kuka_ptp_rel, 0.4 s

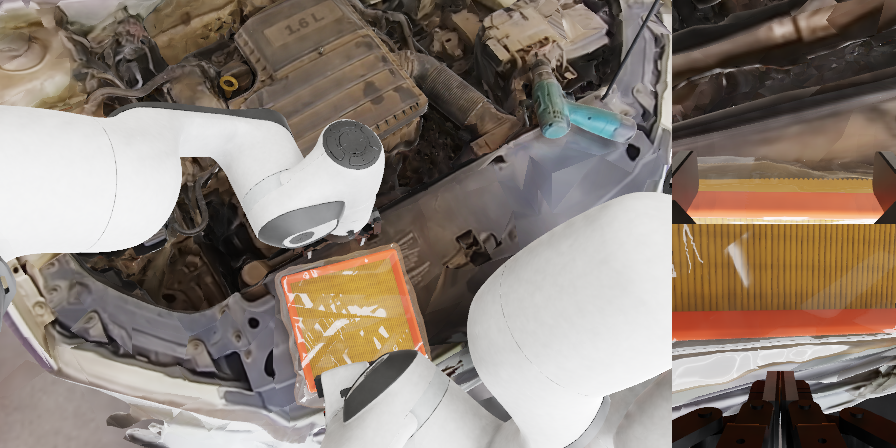R joints 25 12 52 -155 -54 143 78, 103 -47 35, 31 -17 -93, 2 -98 18, 1. L joints -10 28 -42 -122 34 137 -124, 353 -44 77, 3 6 -100, 8 -100 -6, 85. Camera 39 16 896, 39 -8 -92, -20 -98 0

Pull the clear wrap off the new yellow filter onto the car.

R: PTP_REL {A1 0.97, A2 3.26, A3 -2.91, A4 1.29, A5 -4.19, A6 -0.41, A7 1.99}
R: GRIP(0.1)
L: PTP_REL {A1 -1.24, A2 1.42, A3 1.46, A4 -0.24, A5 1.42, A6 1.47, A7 -1.22}
